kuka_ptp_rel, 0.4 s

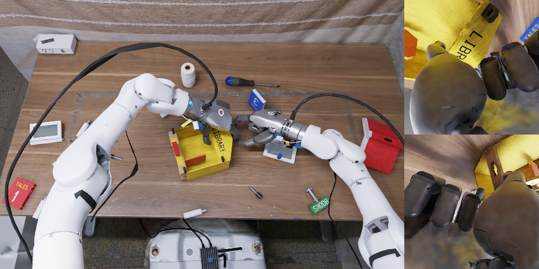R joints -29 -41 -37 -63 -16 43 20, 553 -104 78, -20 68 -71, -96 -28 0, 42, tips -37 -140 235, -36 -189 235, -14 -149 134, 6 -152 126, 27 -156 120. L joints -13 18 76 -46 69 -61 12, 547 -39 88, 3 -2 -100, 29 -96 3, 76, tips -52 126 235, -55 212 234, -9 137 133, 10 139 129, 36 142 125. Camera 108 25 1037, 43 -1 -90, -1 -100 0

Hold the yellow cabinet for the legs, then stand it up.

R: PTP_REL {A1 0.18, A2 0.78, A3 -0.34, A4 0.77, A5 -1.78, A6 0.35, A7 -1.18}
R: GRIP(40.5)
L: GRIP(81.6)
L: SET_thumb({thumb_x -0.6, thumb_y -1.3, thumb_z -0.1})
L: SET_index({index_x -0.6, index_y 1.2, index_z -0.2})
